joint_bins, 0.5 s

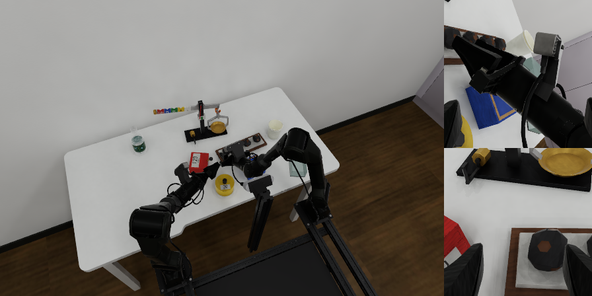R joints 49 113 -42 51 -44 -16, 368 -79 78, 85 13 -51, 10 -99 -9, 50. L joints -27 84 -22 38 -49 -79, 256 44 193, 50 -83 -25, -31 -44 84, 81. Camera -316 243 1181, 53 -23 -81, -40 -92 0

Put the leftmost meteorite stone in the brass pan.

127 133 129 136 124 120 133 128 128 128 128 128 128 218
